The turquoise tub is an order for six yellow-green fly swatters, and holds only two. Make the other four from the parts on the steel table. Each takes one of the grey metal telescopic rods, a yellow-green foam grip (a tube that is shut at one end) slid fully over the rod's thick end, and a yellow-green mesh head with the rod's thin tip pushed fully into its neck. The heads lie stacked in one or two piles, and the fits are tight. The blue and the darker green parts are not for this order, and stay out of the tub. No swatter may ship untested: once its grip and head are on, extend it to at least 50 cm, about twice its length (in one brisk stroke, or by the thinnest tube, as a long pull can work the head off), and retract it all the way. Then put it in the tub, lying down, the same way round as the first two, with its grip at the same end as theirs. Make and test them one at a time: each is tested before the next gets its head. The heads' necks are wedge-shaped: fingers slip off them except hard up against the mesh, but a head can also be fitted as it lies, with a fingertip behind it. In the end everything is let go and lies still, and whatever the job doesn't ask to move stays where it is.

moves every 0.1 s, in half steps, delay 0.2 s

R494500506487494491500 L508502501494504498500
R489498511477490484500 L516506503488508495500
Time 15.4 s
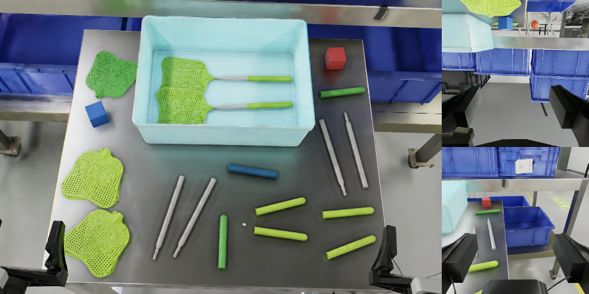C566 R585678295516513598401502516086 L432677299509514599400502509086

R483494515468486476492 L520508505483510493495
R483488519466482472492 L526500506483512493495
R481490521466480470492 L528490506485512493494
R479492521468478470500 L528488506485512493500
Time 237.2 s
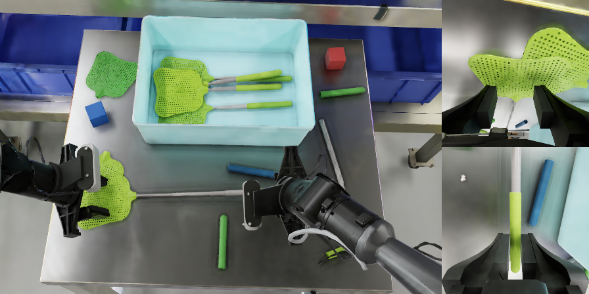C566 R532701318494592539506539408012 L454708316551586510485498599046

R388494508505490508490 L481558453481504511500
R388494506505490508490 L479558453481504511500
R388492506505490508490 L479558453481504511500
R392492505505490508490 L481558453481504511500
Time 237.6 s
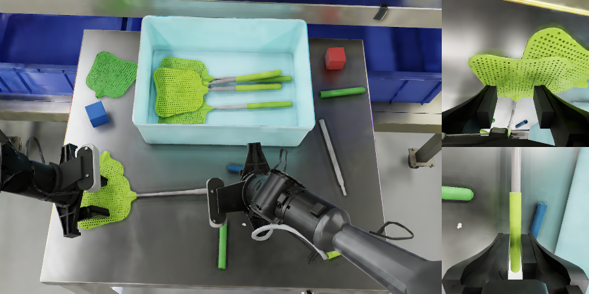C566 R518703320493592538509539408012 L454708316551586510485498599046

R400488501505492510490 L481558453481504511500
R406482498505492512490 L481558453481504511500
R418476496505494514490 L479558453481502511500
R427472493505494516490 L479558453481502511500
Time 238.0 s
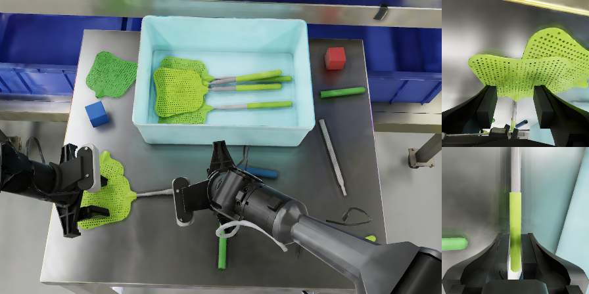C566 R504706322491592538513539409012 L454708316551586510485498599046

R431470493505496516490 L481558453479504511500
R431468493505496518490 L485558453479504511500
R433464490505496520490 L485556451479502509500
R439458490507496522490 L487556451479502509500
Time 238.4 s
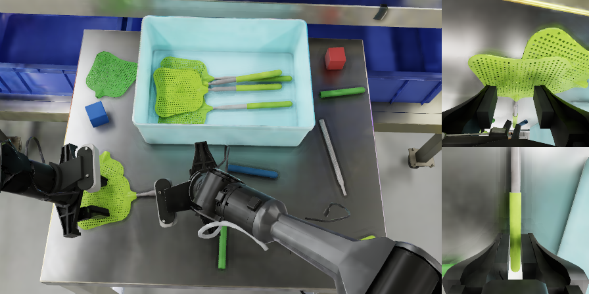C566 R497707322490592538515539409012 L454708316551586510485498599046

R439454490508496524490 L489556451479502509500
R435450490508494526490 L491556451478502507500
R431448491508492528490 L491556451476502508500
R423444489510492529490 L493556448476502508500
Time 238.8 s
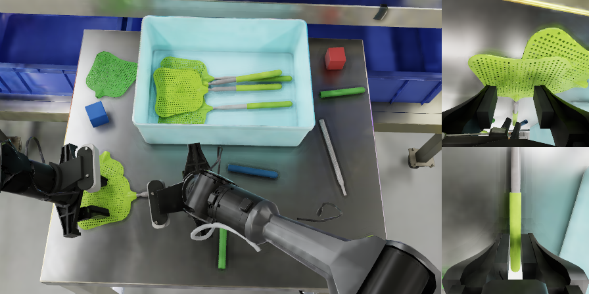C566 R495707322489592538514539409012 L454708316551586510485498599046

R419442489510490531490 L495554448476502508500
R413440488510490533490 L495554448476502506500
R411438488510490535490 L496554448476502506500
R407436486511488537490 L496554448476502506500
R401434487511488539490 L498554446476502506500
R397432487513486539490 L498554446476502506500
R399432487513488539490 L498554446476502506500
R399432487513488539490 L498552448476502506500
R399432487513488539490 L498552448476502506500
R399432487513488539490 L498552448476504506500
R399432487513488539490 L498554446476504506500
R399432487513488539490 L498554446476504506500
R399432487513488539490 L498554446476504506500
R399432487513488539490 L498554446476504506500
R399432487513488539490 L498554446476504506500
R399432487513486539490 L498554446476504506500
R399432485513486539490 L498554446476504506500
R399432487513486539490 L498554446476504506500
R417442488510490531490 L499536458482502503500
R433454490508490526490 L500518470486502503500
R449464493505494520490 L501500482492500501500
R468476494505496512490 L502486494496500500500
R484486497502498506490 L480472493498488500500
R500496498500500500490 L460458495498474502500
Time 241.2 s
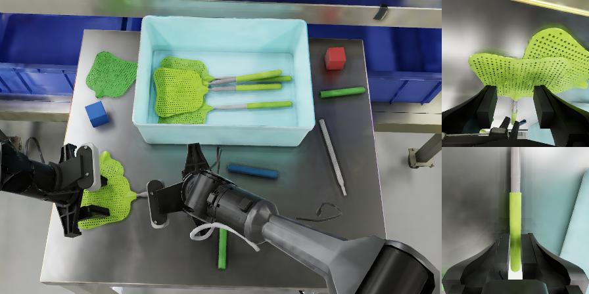C566 R495708322489592538514539409012 L454707316551586510483499599046

R506468498 L441450494500462504491
R510440493 L433450492500456506491
R516412497502498502490 L435458490498458506489
R524390500504500506490 L439462490498460506494
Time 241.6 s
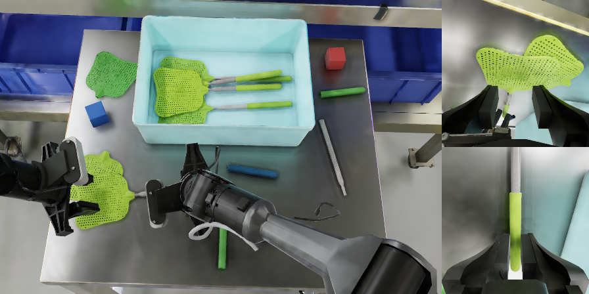C566 R494708322489592538514539409012 L449702316548586516469499595040

R518384503507502512490 L449470491498468504500
R517376509511504519490 L455474493498470504495
R521376513515504521490 L458476495500472504495
R529372516518504523490 L456476497500472506500
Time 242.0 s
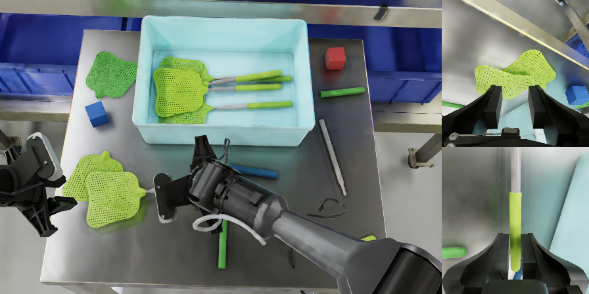C566 R500700322493593537516537409012 L440696315542587525449500586031

R534376522518504523490 L468482498500480506500
R538382524517504521490 L480490501500490504500
R538386526515504521490 L488494503502496504500
R535396540515502521490 L490494507
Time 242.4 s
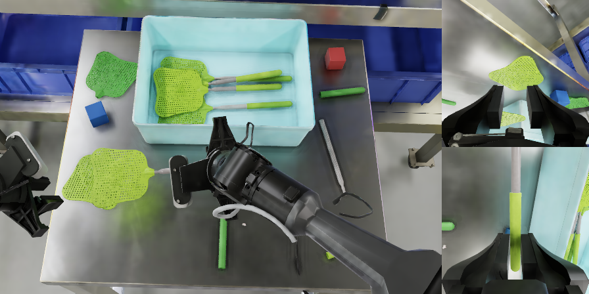C566 R506687326489590542512543411012 L435693314538588529438501579028

R530404556515502521490 L490494507504498504500
R527410566517502521490 L490494507504498504500
R521422573515500519490 L490494507
R515436579515500517490 L492496507
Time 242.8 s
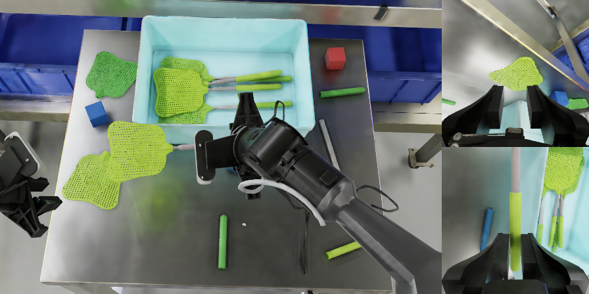C566 R514679333487588545508547412012 L434693313538588529438501578028

R512446581513498517490 L494496506
R510446584513498517490 L496496506
R508442586515498517490 L498498504
R506438586517498517490
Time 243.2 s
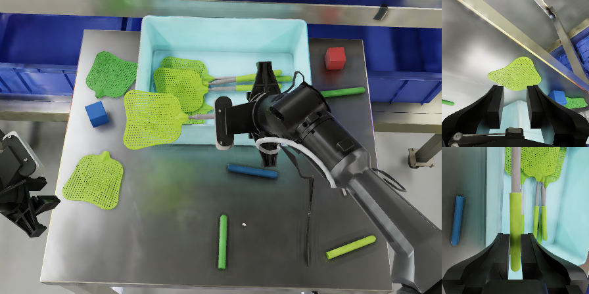C566 R520677346486587547506548412012 L434692314537588530437500578028

R508438586517500517490
R508434586517500517490
R508432586517500517490
R508434584517498517490
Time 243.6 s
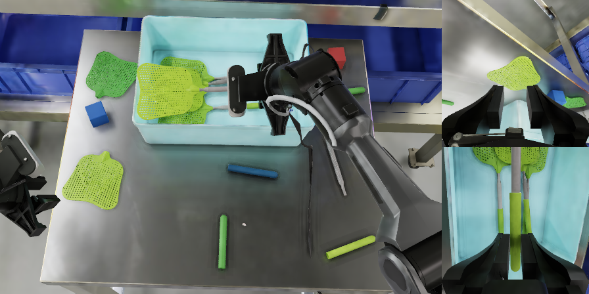C566 R525678361485587548505549413012 L434692314537588530437500578028

R508436582519498517490
R505436578519498517490
R496458556519498517490
R486478535519498517490
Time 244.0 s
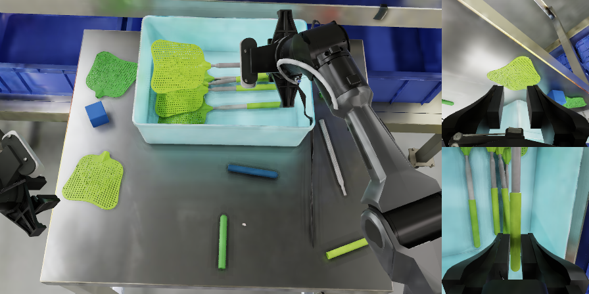C566 R530682375485587548504549413012 L434692314537588530437500578028

R480488523521498517490
R473464520523500516490
R473456520523500516490
R475450518523500516490
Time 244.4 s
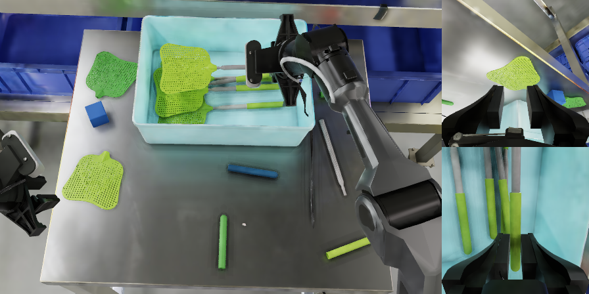C566 R532692379485588546505547412012 L434692314537588530437499578028

R475452518523500516490
R475448518523500516490
R473438520523502518490
R475432520523502518490
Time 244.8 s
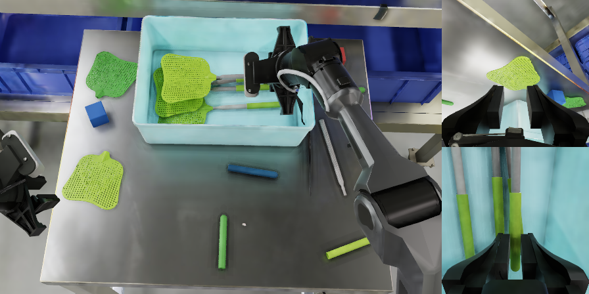C566 R532700379485588546505547412012 L434692314537588530437499578028

R475428520523502516490
R475426520523502516490
R475428520523502516490
R475434518521502517490
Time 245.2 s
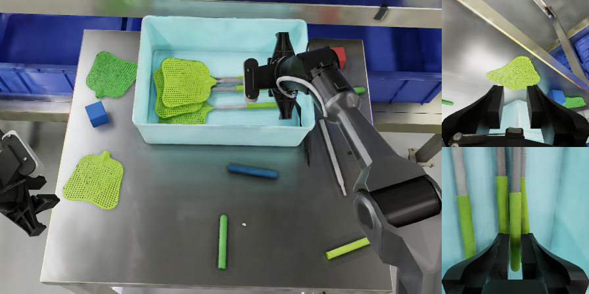C566 R532703379484587547505548412012 L434692314537588530437499578028

R475438518521502517490
R475440516519502515490
R475438516517502515490
R475438514517502515490
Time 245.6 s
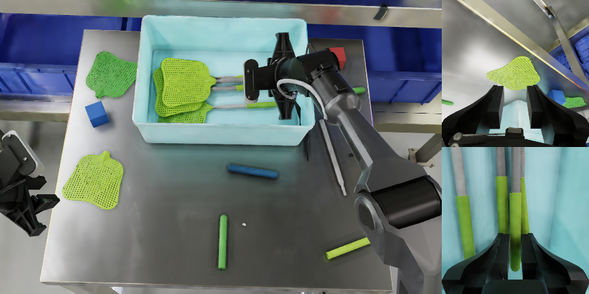C566 R532703380483586549505550414012 L434692314537588530437499578028

R477438514517502515490
R477438514517502515490
R477438514515502515490
R477438514515502515490
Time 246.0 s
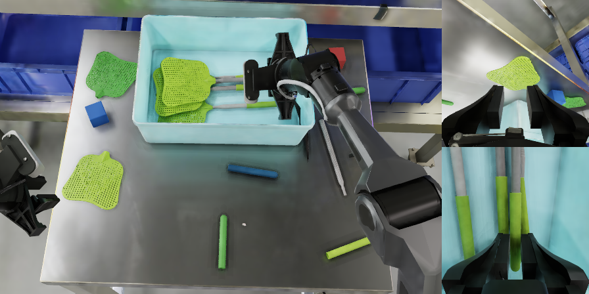C566 R532703380483586549505550414012 L434692314537588530437499578028

R477438514515502515490
R477438514515502515490
R477442514515502513490
R481446511513502511490
